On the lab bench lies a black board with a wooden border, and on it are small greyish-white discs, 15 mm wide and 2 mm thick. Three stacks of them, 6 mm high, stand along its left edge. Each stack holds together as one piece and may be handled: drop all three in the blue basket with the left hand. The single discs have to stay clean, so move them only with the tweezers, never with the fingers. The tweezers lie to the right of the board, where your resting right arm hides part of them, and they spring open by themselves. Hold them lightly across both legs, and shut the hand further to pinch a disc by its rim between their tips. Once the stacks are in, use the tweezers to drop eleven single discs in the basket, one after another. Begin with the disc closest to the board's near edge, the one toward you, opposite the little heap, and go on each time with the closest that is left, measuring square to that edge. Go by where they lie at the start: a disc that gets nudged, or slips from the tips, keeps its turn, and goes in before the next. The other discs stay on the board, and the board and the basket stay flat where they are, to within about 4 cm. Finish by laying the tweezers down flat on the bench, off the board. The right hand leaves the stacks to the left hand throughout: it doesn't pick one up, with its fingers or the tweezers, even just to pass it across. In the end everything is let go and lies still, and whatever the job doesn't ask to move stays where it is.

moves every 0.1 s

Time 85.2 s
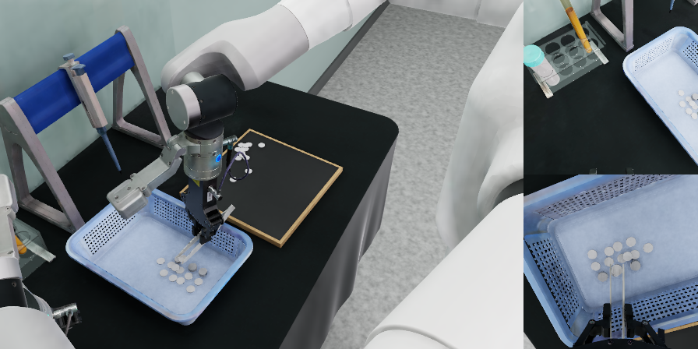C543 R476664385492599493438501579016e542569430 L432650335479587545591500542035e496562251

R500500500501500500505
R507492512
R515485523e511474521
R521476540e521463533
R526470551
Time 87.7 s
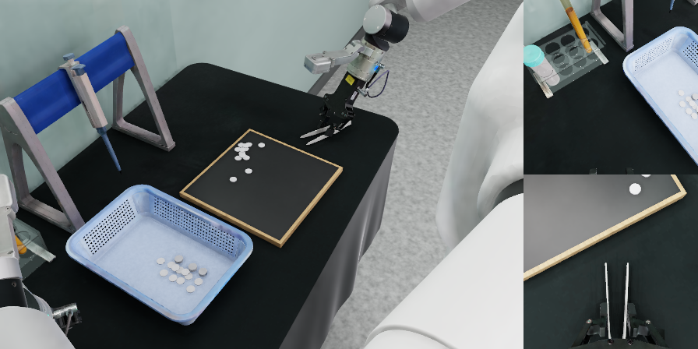C543 R536678476458588477453500588022e621569469 L432650335479587545591500542035e496562251

R502502501
hold
hold
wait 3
R500500500500500500516
R500499500500500500516
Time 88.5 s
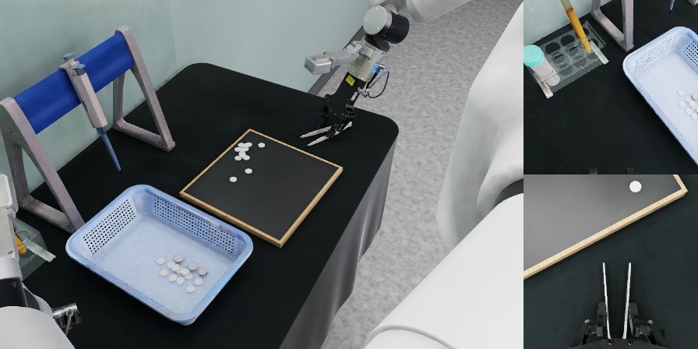C543 R537678476458588477453500588031e622568469 L432650335479587545591500542035e496562251

R504481502500500500511
R507463504
R511454510
R515454513
R509472510
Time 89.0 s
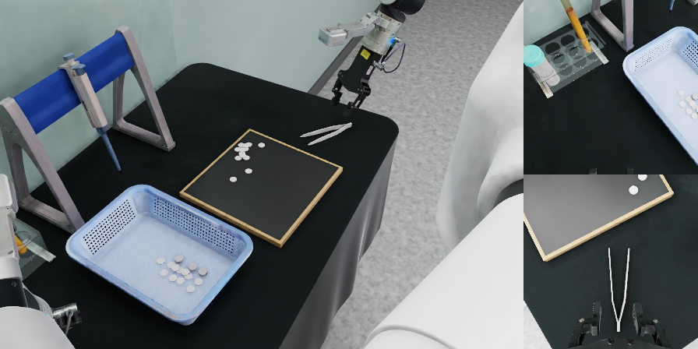C543 R544663479459588477453501588037e633567466 L432650335479587545591500542035e496562251

R499488505
R498497500
R499498500
R499498500
hold
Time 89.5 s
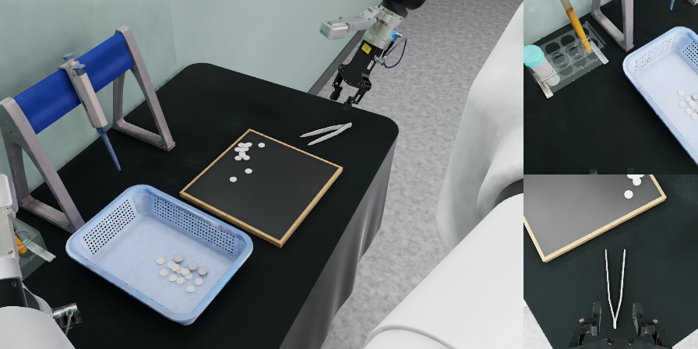C543 R543661480458588477453500588037e635567465 L432650335479587545591500542035e496562251

hold
hold
hold
hold
hold
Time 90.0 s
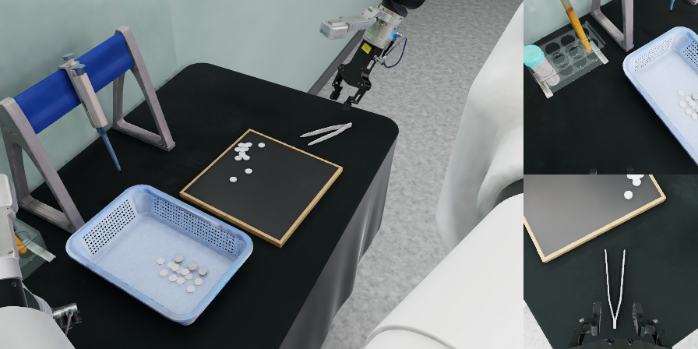C543 R543661480458588477453500588037e635567465 L432650335479587545591500542035e496562251

hold
hold
hold
hold
hold
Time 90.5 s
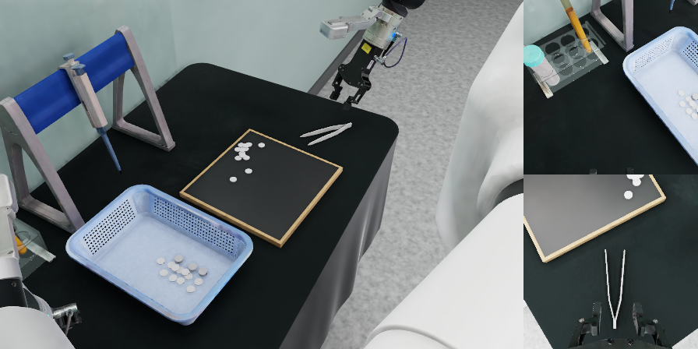C543 R543661480458588477453500588038e635567465 L432650335479587545591500542035e496562251

hold
hold
hold
hold
hold
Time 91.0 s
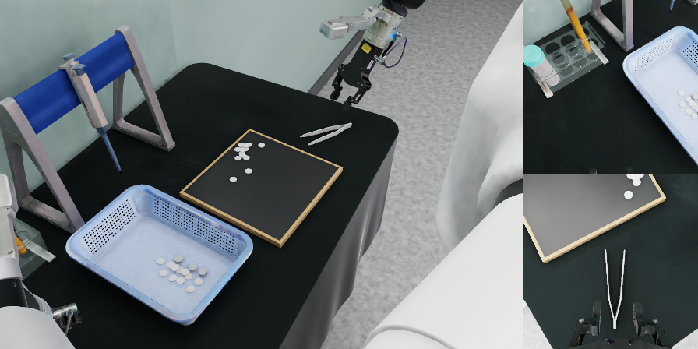C543 R543661480458588477453500588038e635567465 L432650335479587545591500542035e496562251

done
